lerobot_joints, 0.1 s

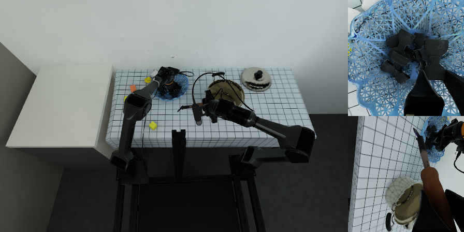R joints 58 71 -59 -29 57 -35, 227 -99 278, 56 16 -81, 78 22 59, 30. L joints -28 132 -106 4 51 -8, 474 60 76, 29 -13 -95, -39 -92 1, 33. Camera -197 43 1008, 46 1 -89, -3 -100 -2
{"right_j1.pos": 57.6, "right_j2.pos": 71.3, "right_j3.pos": -59.3, "right_j4.pos": -29.4, "right_j5.pos": 57.5, "right_j6.pos": -35.4, "right_grip.pos": 30, "left_j1.pos": -28.3, "left_j2.pos": 131.8, "left_j3.pos": -106.4, "left_j4.pos": 3.9, "left_j5.pos": 50.8, "left_j6.pos": -7.7, "left_grip.pos": 33}

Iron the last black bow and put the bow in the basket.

{"right_j1.pos": 57.6, "right_j2.pos": 71.3, "right_j3.pos": -59.3, "right_j4.pos": -29.4, "right_j5.pos": 57.4, "right_j6.pos": -35.4, "right_grip.pos": 0, "left_j1.pos": -28.9, "left_j2.pos": 133.9, "left_j3.pos": -108.2, "left_j4.pos": 5.2, "left_j5.pos": 50.3, "left_j6.pos": -9.1, "left_grip.pos": 0}
